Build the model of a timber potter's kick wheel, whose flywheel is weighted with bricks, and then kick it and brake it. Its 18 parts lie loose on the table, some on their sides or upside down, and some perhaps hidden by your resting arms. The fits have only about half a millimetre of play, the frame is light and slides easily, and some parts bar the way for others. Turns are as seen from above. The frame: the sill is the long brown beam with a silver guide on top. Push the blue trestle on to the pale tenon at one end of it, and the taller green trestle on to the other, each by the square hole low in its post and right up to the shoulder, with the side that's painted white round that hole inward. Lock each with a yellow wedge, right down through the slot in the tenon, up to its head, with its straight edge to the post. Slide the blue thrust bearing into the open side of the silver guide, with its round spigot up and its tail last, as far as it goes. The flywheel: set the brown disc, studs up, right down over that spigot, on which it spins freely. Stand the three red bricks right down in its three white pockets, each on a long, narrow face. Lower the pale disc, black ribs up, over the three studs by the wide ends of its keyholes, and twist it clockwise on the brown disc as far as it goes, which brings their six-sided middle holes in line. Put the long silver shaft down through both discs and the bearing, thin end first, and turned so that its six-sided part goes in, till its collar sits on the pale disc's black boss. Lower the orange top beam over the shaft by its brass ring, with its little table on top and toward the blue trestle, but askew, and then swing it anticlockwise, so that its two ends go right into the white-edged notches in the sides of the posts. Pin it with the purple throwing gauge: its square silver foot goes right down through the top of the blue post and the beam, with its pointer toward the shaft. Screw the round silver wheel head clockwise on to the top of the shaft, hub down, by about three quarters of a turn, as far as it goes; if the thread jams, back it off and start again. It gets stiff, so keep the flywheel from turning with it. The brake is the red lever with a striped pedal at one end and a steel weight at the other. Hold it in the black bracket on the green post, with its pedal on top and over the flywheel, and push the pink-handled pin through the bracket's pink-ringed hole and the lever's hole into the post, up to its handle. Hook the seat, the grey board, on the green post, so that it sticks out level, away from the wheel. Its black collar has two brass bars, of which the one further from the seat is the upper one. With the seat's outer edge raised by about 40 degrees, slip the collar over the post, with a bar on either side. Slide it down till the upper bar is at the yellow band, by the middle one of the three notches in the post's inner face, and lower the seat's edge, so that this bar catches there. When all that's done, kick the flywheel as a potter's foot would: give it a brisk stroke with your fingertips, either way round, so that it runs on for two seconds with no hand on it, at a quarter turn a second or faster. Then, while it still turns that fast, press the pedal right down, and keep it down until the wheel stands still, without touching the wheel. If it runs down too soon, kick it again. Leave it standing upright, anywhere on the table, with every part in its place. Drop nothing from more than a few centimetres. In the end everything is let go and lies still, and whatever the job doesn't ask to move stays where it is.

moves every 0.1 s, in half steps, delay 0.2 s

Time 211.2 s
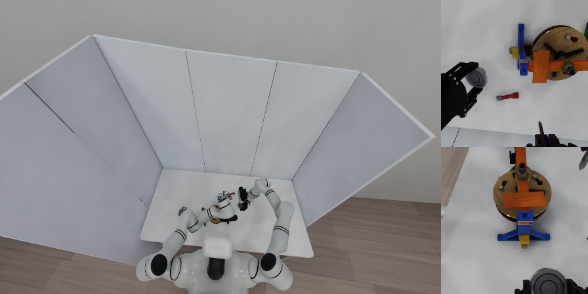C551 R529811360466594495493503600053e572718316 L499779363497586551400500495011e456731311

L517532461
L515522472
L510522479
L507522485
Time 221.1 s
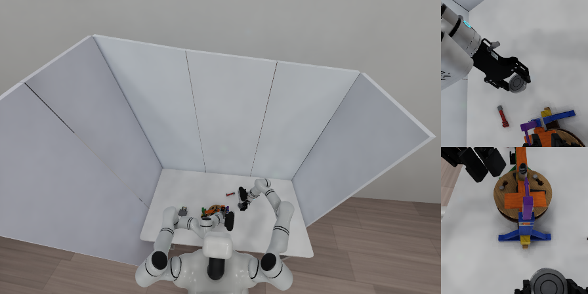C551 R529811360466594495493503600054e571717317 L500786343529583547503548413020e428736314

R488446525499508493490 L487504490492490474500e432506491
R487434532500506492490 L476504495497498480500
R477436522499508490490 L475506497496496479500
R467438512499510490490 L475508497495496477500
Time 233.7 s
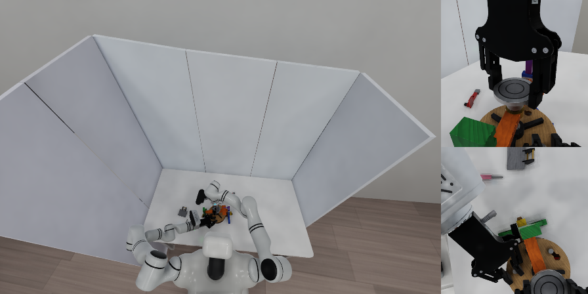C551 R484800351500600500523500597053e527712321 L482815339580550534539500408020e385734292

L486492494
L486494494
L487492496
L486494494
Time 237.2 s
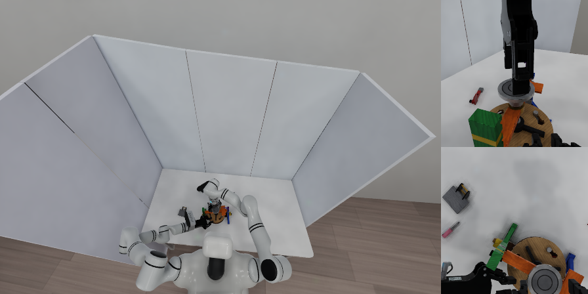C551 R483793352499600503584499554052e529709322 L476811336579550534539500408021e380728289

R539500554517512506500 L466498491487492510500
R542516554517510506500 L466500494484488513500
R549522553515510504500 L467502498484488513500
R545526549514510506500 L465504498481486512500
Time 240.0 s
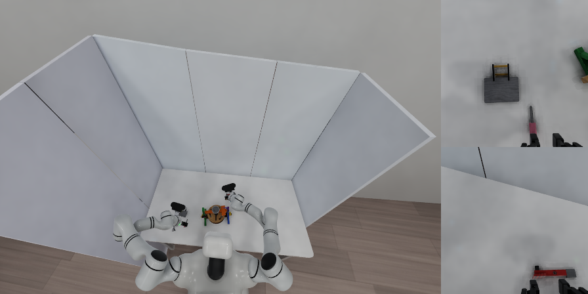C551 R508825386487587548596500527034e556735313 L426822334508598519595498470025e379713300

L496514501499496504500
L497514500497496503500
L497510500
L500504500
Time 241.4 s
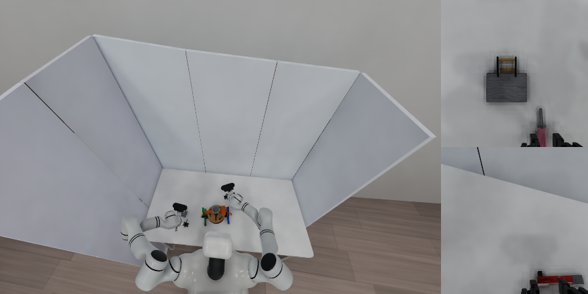C551 R506830390487587548596499528034e549737313 L425831336504598517596501473025e384720302

R497512506 L500514500
R494510506 L501514501
R494512506 L501514501
R494510503 L501510499
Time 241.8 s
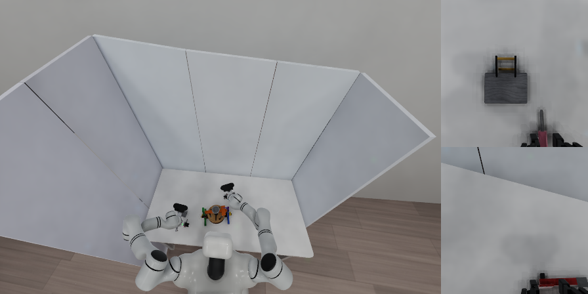C551 R506832391487587548596499528034e546737313 L426834336504598517596501473025e384721302

R494504500500500500490 L500506500499500501491
R497502500500500500490 L499506501499500501491
R499502501500500500470 L500504500500500500479e500510494
R500502500500500500474 L501502499500500500483e497508491
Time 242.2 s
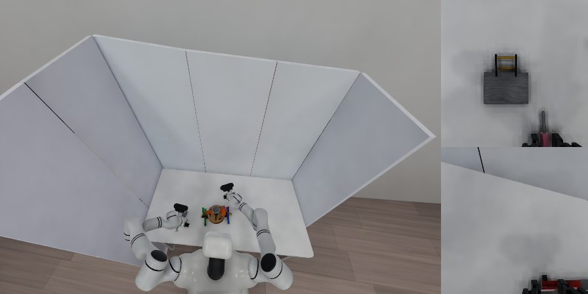C551 R505834391487587548596499528026e544737313 L426836336503599517596501473017e385723302

R499500499499500501481 L500500497500500500490
R500500500499500501481 L500500497500500500490
R503500500500500500481 L500500497500500500490
hold
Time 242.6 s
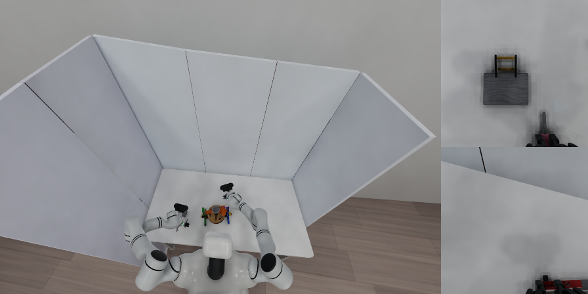C551 R505834391486587548596500528020e543737313 L426836336503598517596501473011e385724301

hold
R504500501
hold
hold
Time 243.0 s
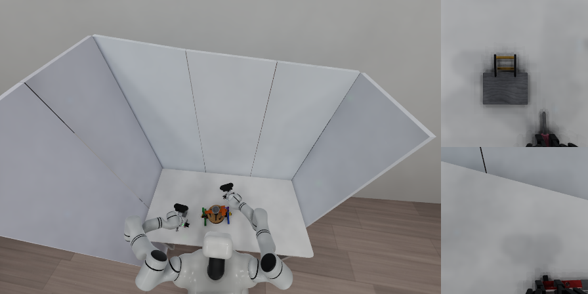C551 R505834391486587548596500528020e544737313 L426836336503599517596501473011e385724301

hold
R507466504499502501490 L502470493500498500490
R513432507496502504490 L506440486
R523432495491504511490 L515444472501494501490
R527448473484506518490 L526458458501490501490
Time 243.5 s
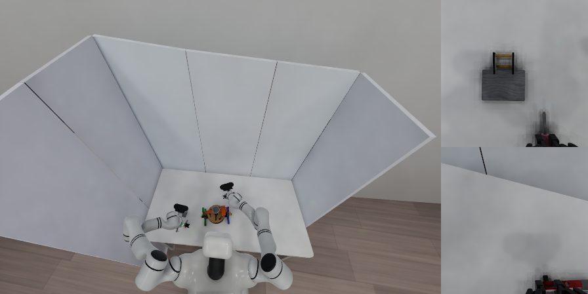C551 R505827392484587546596502528020e549735314 L427830334504599516597501474011e384722301

R526464469484506518490 L529472458500494500490
R525466462486508517490 L537482467500492500490e511530494
R522466448481508518490 L550486468500490500490e525544500
R525468451483506517490 L557488467500492497490
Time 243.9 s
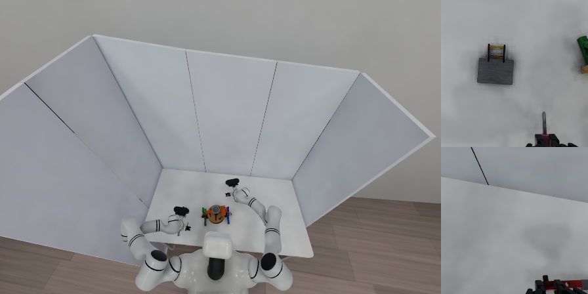C551 R508818385474589538596518523020e562731314 L432823326501599517598502483012e384723301

R526472449483506514490 L558496477501492499490
R522474439481506515490 L564502488500492500490
R522474439481506515490 L569504488499494499490
R526480438481506515490 L567508497500492500490
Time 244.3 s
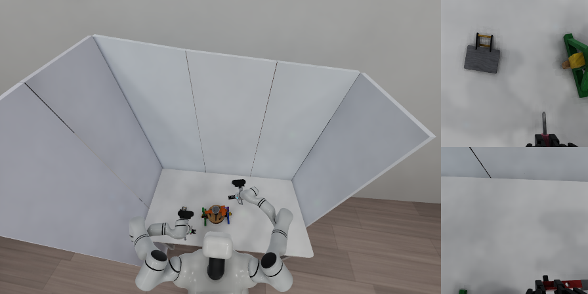C551 R512811373465590527593532516019e573730310 L443823321500599517600501490012e392731302

R523480435481506515490e542510462 L568512504501492499490e566544508
R523484435480508514490e536510462 L566514505501492499490e564542502
R521486432479506515490 L566518508499490499490
R519488431477506517490 L569522516499490499490
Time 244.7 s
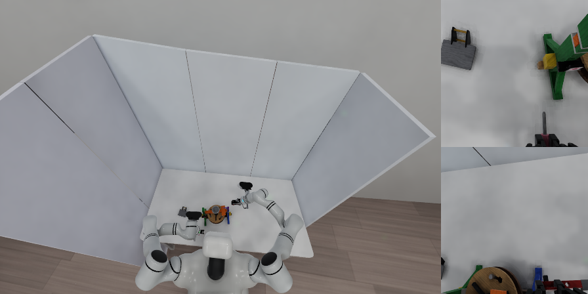C551 R515807362457588518590543508019e581730304 L454824321499599517600501497012e403738305

R518490441480506514490 L562520518501492499490
R510496468473532510490 L558522525501492499490
R503498492463558505490 L558526533501488499490
R499498499470548504490 L549522530501490499490
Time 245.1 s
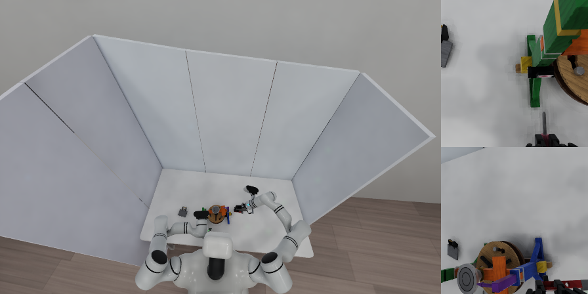C551 R519804349448585507584552487020e587731298 L467830325498599517600501506012e417743307

R499498501466554505490 L531524515
R499500501456574506490 L513528507
R497500500452580505490 L504518501
R497500500452578508490 L503506500e503488511
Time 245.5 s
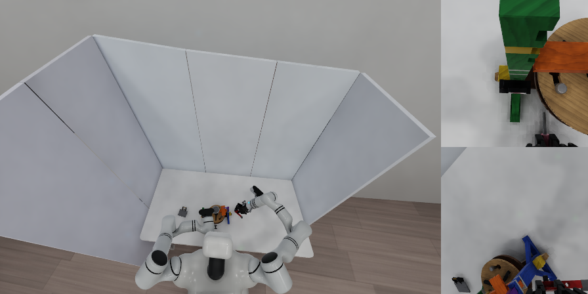C551 R519804349448585507563543435019e587731297 L474835329498598517599501510012e425744307

R497500500452578508490e493514496 L503502500500500500514e501484516
R496500499452580508490e492516494 L500498506500500500512
R496502496450578506490 L499498504500500500509
R497502497450578506490
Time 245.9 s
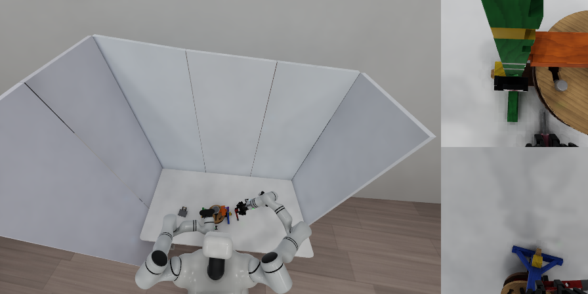C551 R519804350448585507516518403019e587732297 L474836328498599517599500510017e425743308

R497500500455576505490 L501470499501502499500
R496500501458572505490 L504440493500504497500e486472525
R497500500473544504490 L504452496e490472524
R502500479483516508490 L507452502500506494500
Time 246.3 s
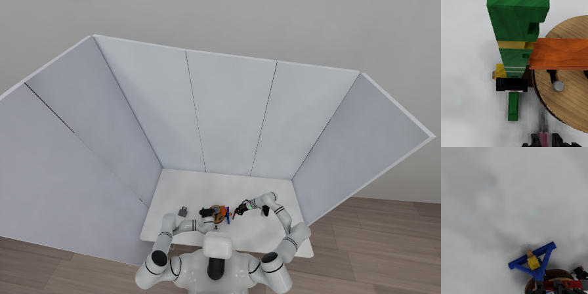C551 R519804349449585507452478415019e586733296 L475830328499599517600499509022e424741310

R505498459481506512490 L516440499500508489500
R506500458480504511490 L516442499500508489500
R503502466481504510490 L518442499500510489500
R500504469480504511490 L527438499500512486500
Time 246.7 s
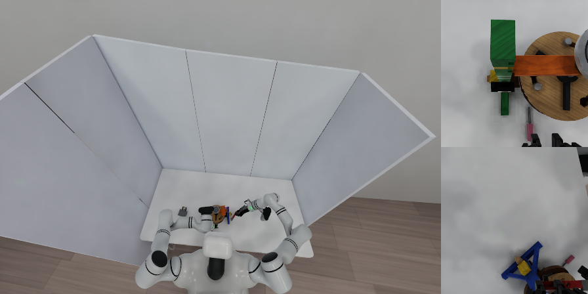C551 R520804343443582500447464423019e587734295 L477819327506598517600493505022e420736314

R499504473481504510490 L524444499502510487500
R495502486489502506490 L528448498502510487500
R494498497 L537442498502512484500
R494498500 L534448498500512486500e497494503
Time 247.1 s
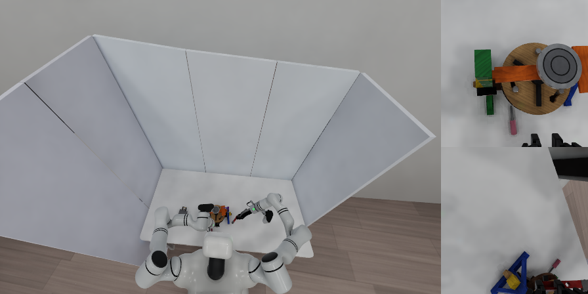C551 R521805338439579492447452430019e587735295 L483808327517597517599483497022e417732315

R497498500 L537452498502512484500e499498501
R497500500 L545452495503512483500
L544456494502512484500
L542464498502514484500
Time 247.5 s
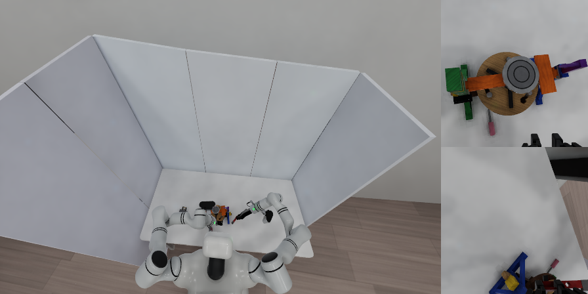C551 R521805338439579492447452430020e586735295 L490798327528595516596473489022e416731316

L540474498503514483500
L537478498502510484500
L528484498502508487500
L524494499502506490500
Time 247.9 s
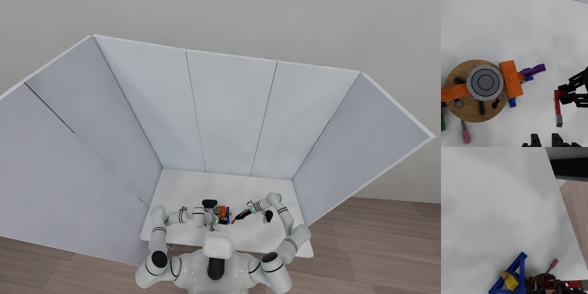C551 R520805338439579492448452430020e586735295 L499791327540590515591463479022e415730316

L517504500502506493500
L516506499502506493500e497518486
L514506497500504494500e497520486
L516506496500502494500
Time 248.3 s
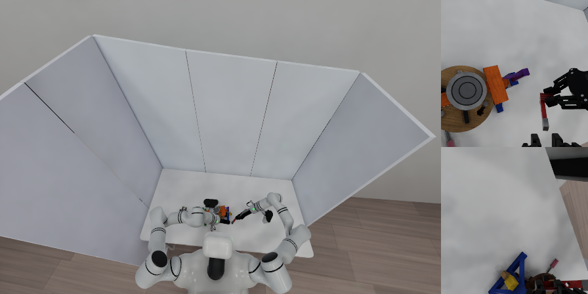C551 R520805338439579492448452430020e586735295 L503790327547587515587457474022e414732315

L516504499502504493500
L514506497500504494500
L509504497
L504502496
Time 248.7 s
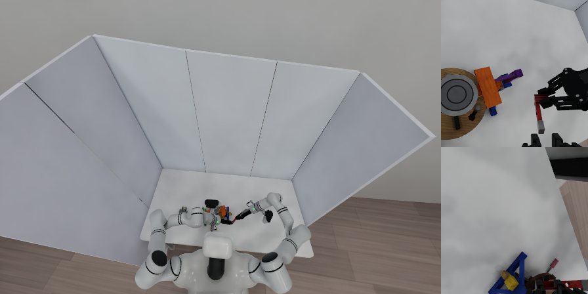C551 R520805338439579492448452430020e586735295 L506791327551585514584454472022e414735313

L503500497
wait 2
L503500497
L511514500499502499500
L518526502
L517526503
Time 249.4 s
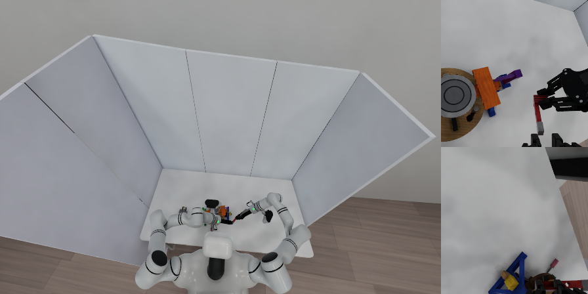C551 R520805338439579492448452430020e586735295 L508793327552584514583453471022e414736312

L514520503
L508512500
L506510500
L507510502
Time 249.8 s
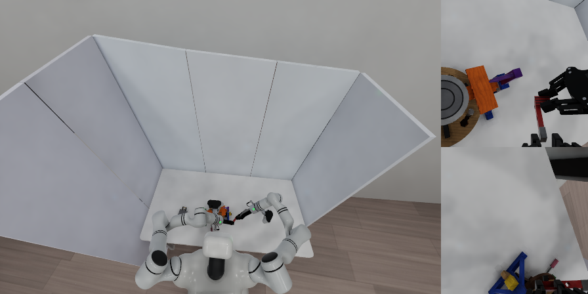C551 R520805338439579492448452430020e586735295 L510797328552584513583453471022e416737311

L507512502
L508512500
L508512503
L507508502
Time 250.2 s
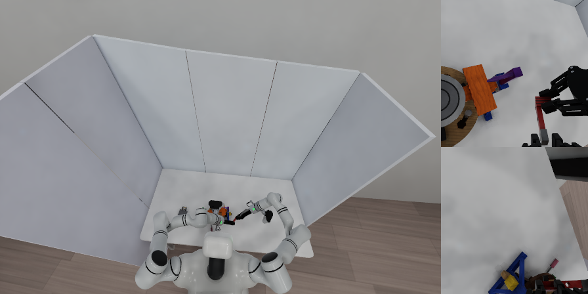C551 R520805338439579492448452430020e586735295 L511799328552584513583453471022e417738311

L503504500500502500478
L500500500500502500478
L500500500499500499489
L501498499499500499493
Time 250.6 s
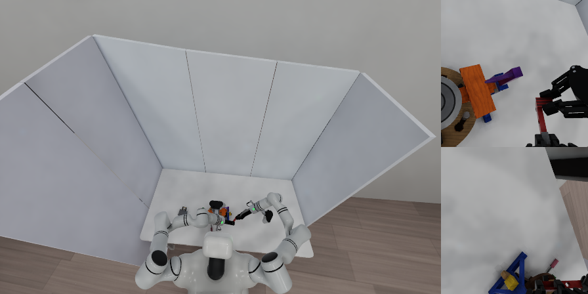C551 R520805338439579492448452430020e586735295 L512800328552584513583453471010e418739311

L501498499500500500493
L500500500500500500493
hold
hold
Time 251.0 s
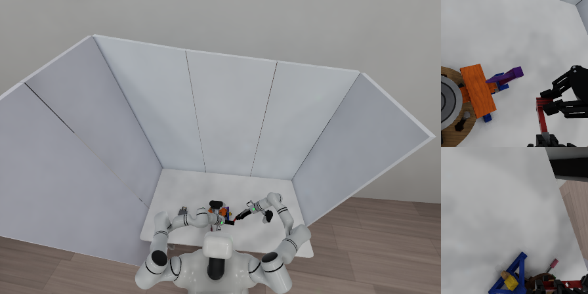C551 R520805338439578492448452430020e586735295 L512800328552584513583453471008e418739311

hold
hold
R500500500500500500514
R500500500500500500509
R500500500500500500507
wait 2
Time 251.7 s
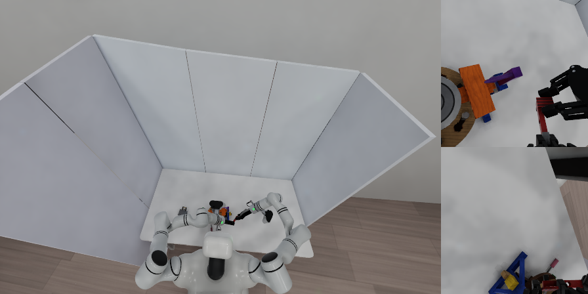C551 R520805339439578492448452430028e587734295 L513800328553584513583452471008e418739311

hold
R518476502
R537452503
R535458508
R517484503 L475484502
R503498500 L449466502
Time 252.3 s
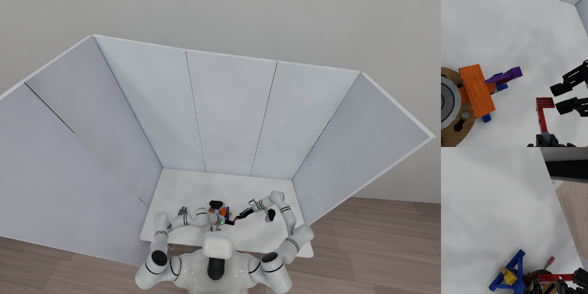C551 R525798339438578492448452430028e588732295 L513800328553584513583452471008e416738311

L450472506
L453480509507512499493
L446478511514524497493
L443482513516526496493
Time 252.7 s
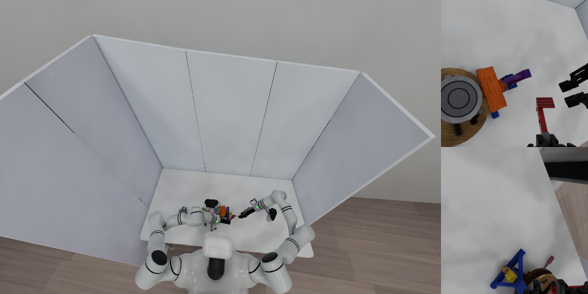C551 R525798339438578492448451430028e589731295 L505795329553584512582453468009e410736310

L449488511517528495493
L450494509518528496493
L449496508520528495493
L448500506518528493493e447492454
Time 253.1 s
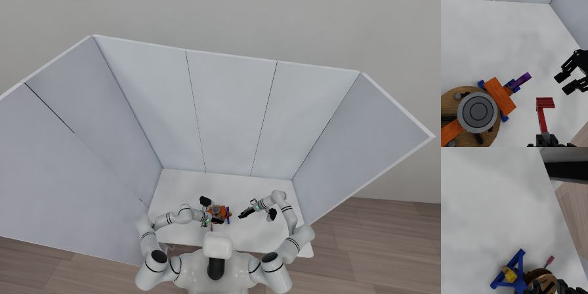C551 R525798339438578492448452430028e589731295 L493792331559580510569457442009e395731305

L445504506517526495493e453494451
L443508508518524496493
L445508509520526495493
R485498493511492492500 L446512511521526493493
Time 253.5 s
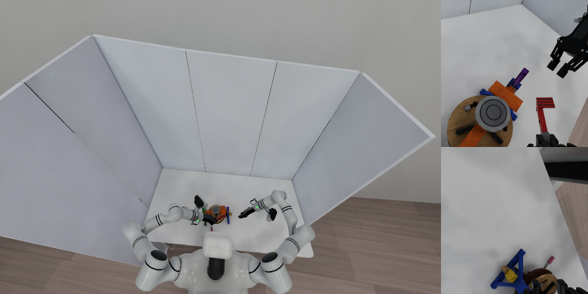C551 R525798339438578492448452430028e589731295 L484792331564577508553464423009e386729298

R468494487523486483500 L446514511518524493493
R451502481524484482500 L450516509517520495493
R444512479521484479500 L456516512516518493493
R451510484514486486500 L470512507511514494493
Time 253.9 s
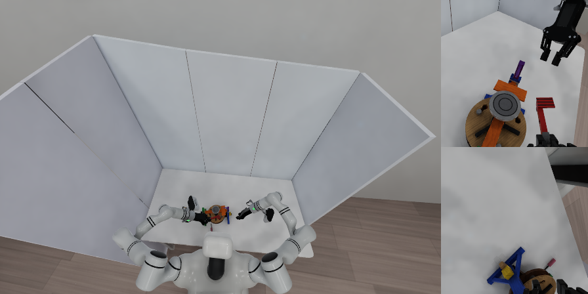C551 R519797337447585497449465421028e589731295 L472795334569572507532478408009e380728289

R446510488514486489500 L476512507511512494493
R441520482514488486500 L474516508514518495493
R434516481514486489500e452534519 L473518510513516496493
R438518482513486490500e439544518 L476520515513516493493
